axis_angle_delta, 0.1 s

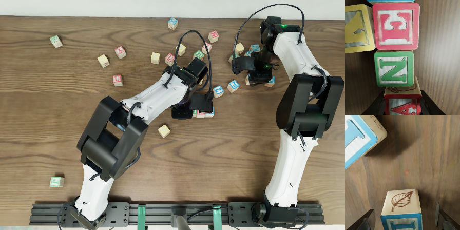R 471 -279 29, 0 0 -100, 100 -5 0, 54. L 332 -20 34, 0 -12 -99, -100 1 0, 29. Camera 62 34 787, 32 -2 -95, 0 -100 2

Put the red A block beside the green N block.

right gripper: 5.4
left position: 0.5 -0.3 -0.2; rotation: -0.03 -0.13 0.99 1.2; gripper: 1.9
